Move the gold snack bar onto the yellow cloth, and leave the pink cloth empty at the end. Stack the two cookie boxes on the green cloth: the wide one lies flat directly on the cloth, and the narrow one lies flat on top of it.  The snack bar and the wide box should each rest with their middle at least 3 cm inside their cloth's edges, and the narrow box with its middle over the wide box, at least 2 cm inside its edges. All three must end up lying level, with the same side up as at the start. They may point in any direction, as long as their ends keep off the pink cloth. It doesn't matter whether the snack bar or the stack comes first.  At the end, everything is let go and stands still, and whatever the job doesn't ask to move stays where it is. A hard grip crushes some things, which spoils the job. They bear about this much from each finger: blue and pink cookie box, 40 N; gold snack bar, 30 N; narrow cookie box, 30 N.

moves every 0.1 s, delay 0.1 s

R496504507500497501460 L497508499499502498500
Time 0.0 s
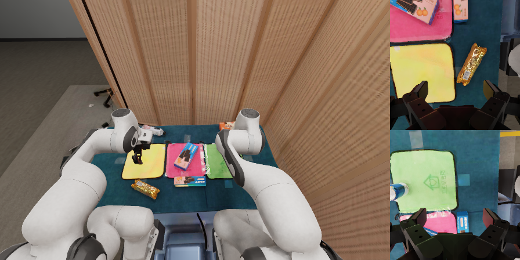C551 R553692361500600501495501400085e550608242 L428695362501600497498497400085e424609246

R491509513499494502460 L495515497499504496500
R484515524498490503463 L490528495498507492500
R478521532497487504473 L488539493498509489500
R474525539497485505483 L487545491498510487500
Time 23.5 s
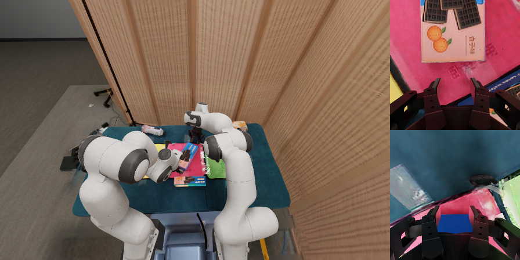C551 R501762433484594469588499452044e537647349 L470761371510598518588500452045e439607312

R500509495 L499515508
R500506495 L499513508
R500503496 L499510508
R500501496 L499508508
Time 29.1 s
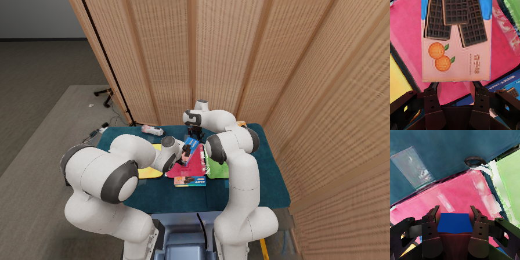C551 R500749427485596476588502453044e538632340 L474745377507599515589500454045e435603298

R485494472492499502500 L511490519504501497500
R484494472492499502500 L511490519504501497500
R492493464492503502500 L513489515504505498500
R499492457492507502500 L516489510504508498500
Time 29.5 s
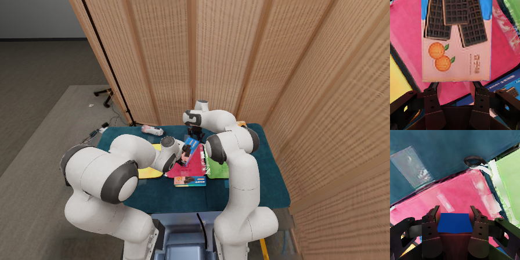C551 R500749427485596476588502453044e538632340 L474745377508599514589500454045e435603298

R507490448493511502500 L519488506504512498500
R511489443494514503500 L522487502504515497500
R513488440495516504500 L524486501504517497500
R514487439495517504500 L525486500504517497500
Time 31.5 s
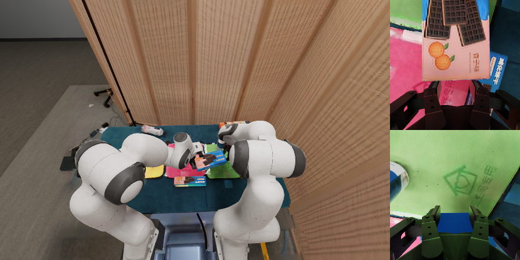C551 R555747390470595492526500403044e555608310 L500742375519598505526500404045e440604301

R519494491499510504500 L570506518500511499500
R520495496499506504500 L572507514500507499500
R520497500499502505500 L573507511500504499500
R520498503499499505500 L574508509
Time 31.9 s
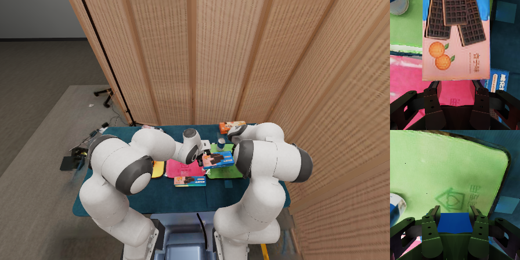C551 R569747387470595496514500401044e558607309 L513742379519598503515500401045e445607308

R519505506499498505500 L573513509
R517512507498497506500 L572519510
R508524507497497506500 L563532509
R500532507496497506500 L554541509
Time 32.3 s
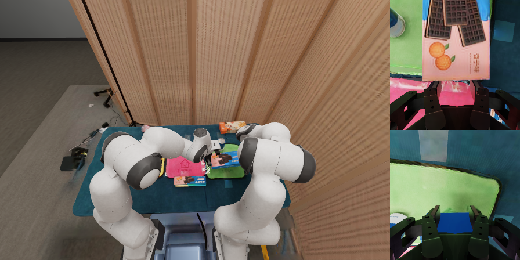C551 R583749387471596499512503401044e561609311 L526744380519598502514500401045e451611314

R489528508497497507500 L544538509
R482527509498497507500 L537538511502498498500
R477523510499498506500 L533535512503498497500
R475519509499498506500 L531530512504499497500
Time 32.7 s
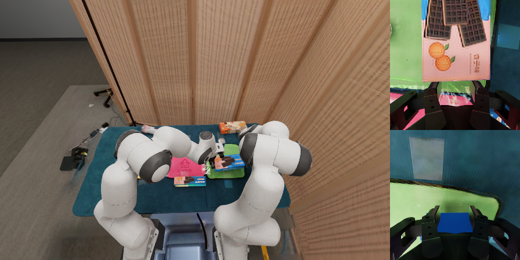C551 R588757387471596496513500401044e564613318 L532754380518598499514497401045e457617320

R474517508499498506500 L529526511504499497500
R473514508500498507500 L529522511504499497500
R473513508500498507500 L529518511504499497500
R472509508500498506500 L529513510504499497500
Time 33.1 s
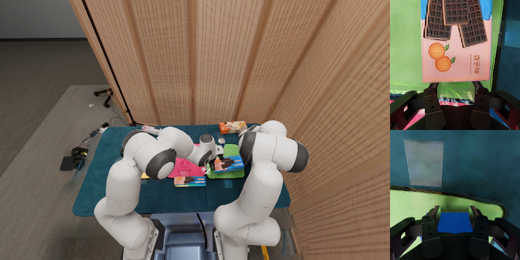C551 R589762387471596496513499401044e565616322 L532761380518598499514497401045e459621324

R473508508500498506500 L529512510504499497500
R472508507500498506500 L528512510504499497500
R472508507500498507500 L528513510504499497500
R472509507500498507500 L528514509504499497500
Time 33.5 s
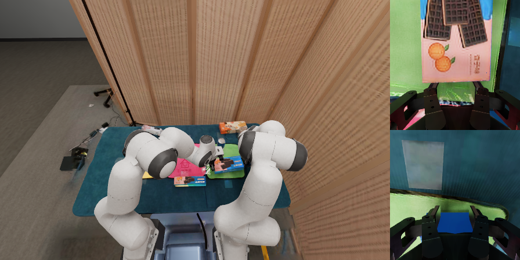C551 R589764388471596495513499401044e566617324 L532763380517598499514496401045e460622325

R472509507500498507500 L528516509504499497500
R472507507500498507500 L528515509504499497500
R472505507500498507500 L528515509504499497500
R471503507500498506500 L527515509504499497500
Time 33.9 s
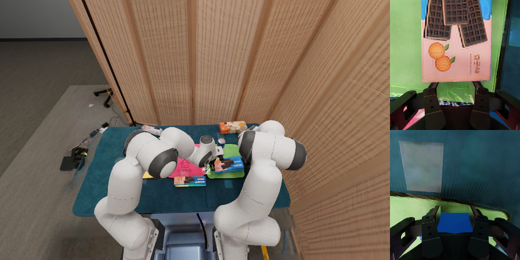C551 R589766388471596495513499401044e566618325 L532763380518598499514497401045e461622325

R471503506500498506500 L527515509504499497500
R471503506500498506500 L527515509504499497500
R472503506500498506500 L527515509504499497500
R472503506500498506500 L527514509504499497500
R471503506500498506500 L527514509504499497500
R481501508500498506500 L519513508504499497531
R490499509500498506500 L511511507504499497531
R503494510500498506500 L499507505504499497528
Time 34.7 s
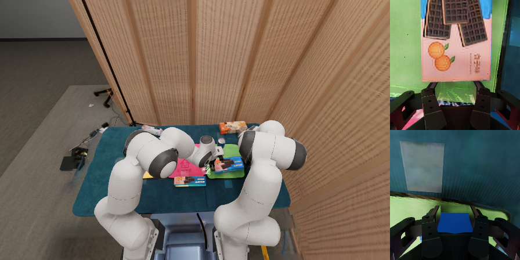C551 R589766388471596496514500401044e566618325 L532764380518598500514497401052e461623325

R515490509499498507500 L486501503503499497520
R518468509499499506500 L479482501502499498511
R520449508499499504500 L475463501
R515432501500500500500 L476444499502501502500
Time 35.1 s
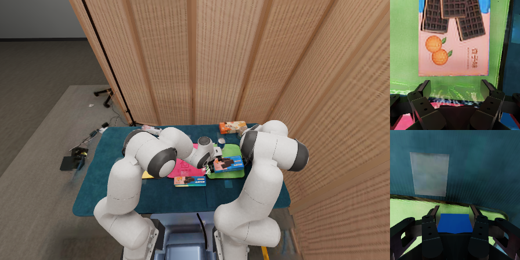C551 R593762390469595495514500401044e567617323 L530763381520598502515499401076e459621325

R509421495500502496500 L478433495501503505500
R503424486500503495500 L476444488500503506500
R499433477500503495500 L472459484500503506500
R495451474499503497500 L471478484500502505500
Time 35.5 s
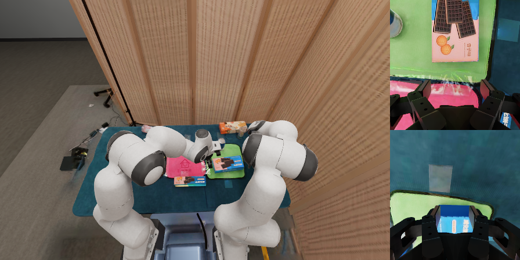C551 R600743391474596497514501401044e566611313 L525745380518598502513500401076e451612315

R495461468499503497500 L466492480500502506500
R497465465498503497500 L461499479500503506500
R500468460498503497500 L457501477500503507500
R502468457499503496500 L454500477500503507500
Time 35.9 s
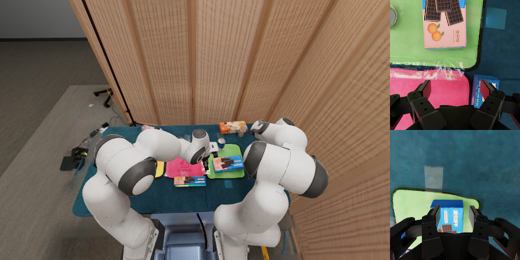C551 R603731383479598498512500401044e562605300 L518741374514599501510500401076e446607307

R504473452499503496500 L454499477500503507500
R505478449500503496500 L454499477501503507500
R506485447500503496500 L454501477501503507500
R507490447500503496500 L454503477501503507500
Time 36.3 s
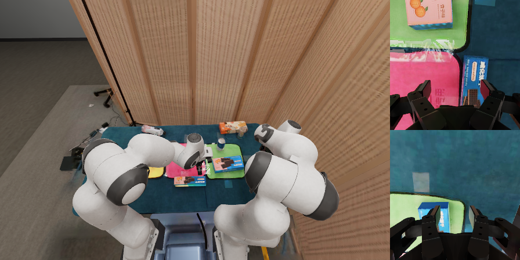C551 R607725372485599498510499400044e560602287 L507741366509600500508499400076e442604300

R507495448501504495500 L455507477501503507500
R508498450501504495500 L455510479501503506500
R509502451502504494500 L461511482502503506500
R509505454502503494500 L467510487502503505500
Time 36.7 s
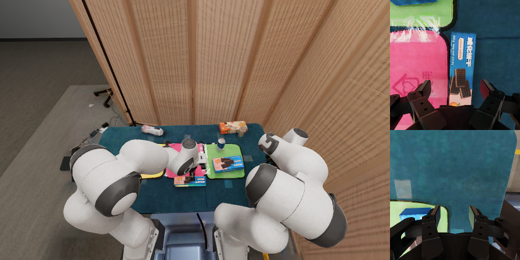C551 R612724357490599497508498400044e557601276 L496744357503600498506498400076e438602294

R505504466502503495500 L478507495503502503500
R503505472502503496500 L488503501503501501500
R503505477502502496500 L494501505503501500500
R504505478502502496500 L497500507503501500500
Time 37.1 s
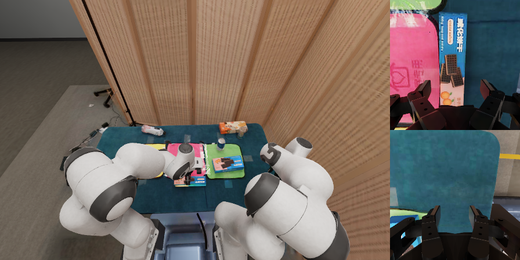C551 R615726346494600498506499400044e555601269 L490746353500600497504497400076e437602291

R504505480501503497500 L498500507
R503502485501503498500 L498500507
R502501488501502498500 L498501506
R502501490502502498500 L498501504
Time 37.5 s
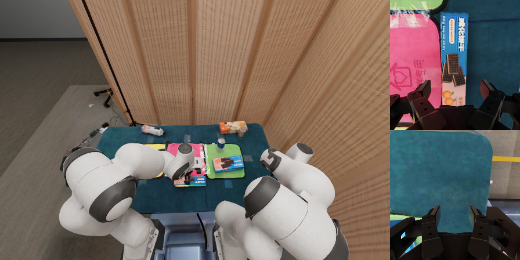C551 R616728341497600498505499400044e553601267 L489746354500600499503499400076e436602291

R503501490502502498500 L499501502
R503502489501502498500
R503502489
R503502490
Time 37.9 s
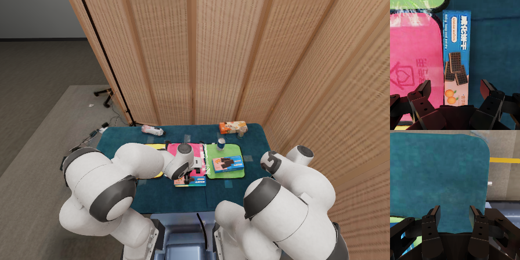C551 R617729339498600499505499400044e553601266 L489746355500600500502500400076e436602291

R502501492
R501499494
R501498496
R500498497
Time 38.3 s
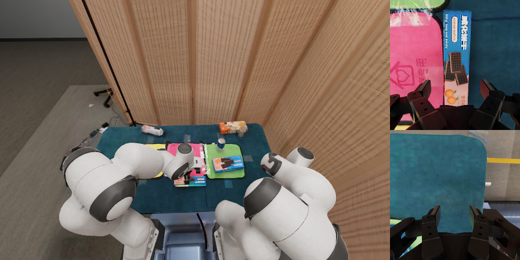C551 R618730337499600499504499400044e553601265 L489746355500600500503500400076e436602291

R501498498
R501498498
R500498498
R500498498
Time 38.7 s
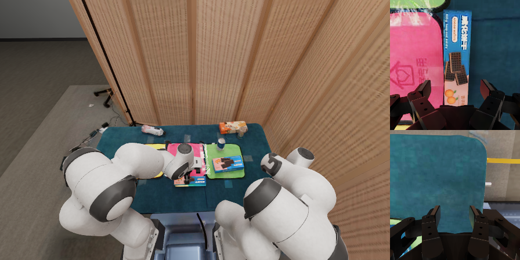C551 R618730337499600499504499400044e553601265 L489746355500600500503500400076e436602291

hold
hold
hold
hold
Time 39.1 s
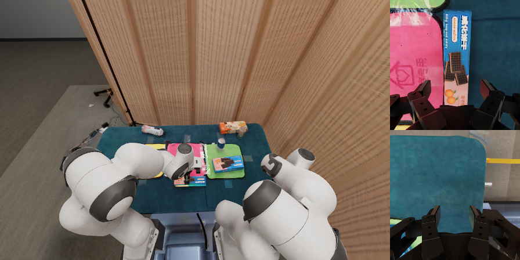C551 R618730336499600500504500400044e552601264 L489746355500600500503500400076e436602292

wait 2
L503508499
L505517498
L506528498
L506534497
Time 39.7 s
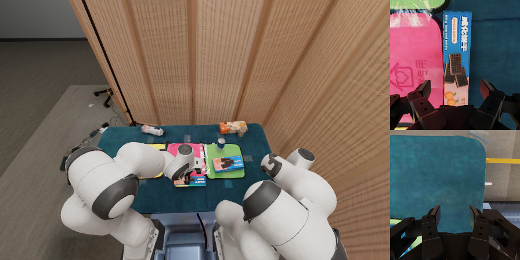C551 R618730336499600500503500400044e552601264 L489748354500600501503501400076e438602294

L505533498
L505530499
L505524502
L504519504
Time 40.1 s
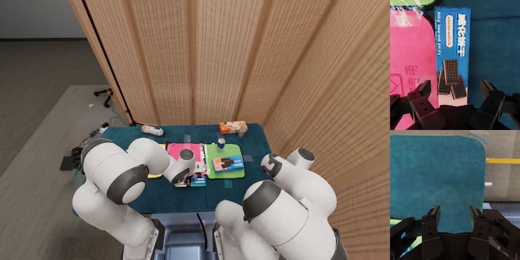C551 R618730336499600500503500400044e552601264 L491757353500600500503500400076e442605302

L503515506
L502510506
L502509506
L502508505
